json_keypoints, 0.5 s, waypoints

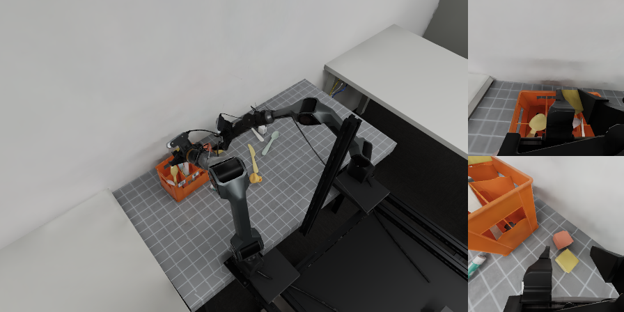R 506 49 70, 49 51 -71, 72 -69 0, 73. L 493 247 169, 82 4 -57, 6 -100 1, 28. Camera -286 585 1197, 47 -39 -79, -63 -78 0
{"right": {"points": [447.2, -12.2, 154.2, 472.5, 81.4, 69.6, 539.6, 17.0, 69.5]}, "left": {"points": [394.4, 241.7, 237.9, 494.2, 222.6, 169.7, 491.5, 270.7, 169.3]}}

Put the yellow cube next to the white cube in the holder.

{"right": {"points": [447.0, -11.8, 155.4, 471.9, 81.1, 70.1, 538.7, 17.4, 70.2]}, "left": {"points": [394.1, 244.7, 237.1, 493.4, 241.1, 169.1, 492.0, 261.0, 169.0]}}
